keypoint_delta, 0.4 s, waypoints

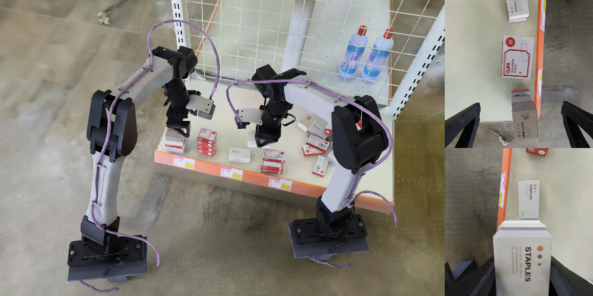R 115 922 655, -23 97 -2, 11 5 99, 36. L -97 911 706, 23 97 -10, -23 -5 -97, 84. Camera 1050, 0 83 56, 100 0 0

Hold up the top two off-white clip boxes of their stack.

R481506506499502546491497474 L441511494509502504496496516
